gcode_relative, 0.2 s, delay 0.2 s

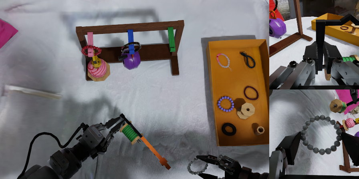R 284 -142 145, 27 87 -41, 63 17 76, 66. L 401 94 179, 70 -69 -20, -70 -71 -1, 12. Camera 146 40 1229, 32 2 -95, 7 -100 0

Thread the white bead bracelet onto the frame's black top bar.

T1 G91 G1 X-5.4 Y4.3 Z15.3 A-0.5 B-5.8 C6.2 S24.9
T2 G91 G1 X0.0 Y0.0 Z0.0 A0.0 B0.0 C0.0 S0.0
